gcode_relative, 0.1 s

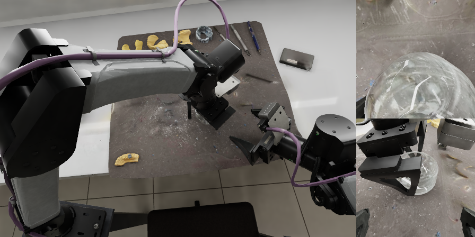R 275 -102 61, 51 79 -35, 84 -54 0, 89. L 331 -7 23, 18 -15 -97, -64 -77 0, 89. Camera 58 4 556, 40 12 -91, 14 -99 -7

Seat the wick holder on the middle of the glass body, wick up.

T1 G91 G1 X0.0 Y0.0 Z0.0 A0.0 B0.0 C0.0 S89.6
T2 G91 G1 X-1.0 Y1.2 Z5.4 A0.1 B0.2 C0.0 S89.6
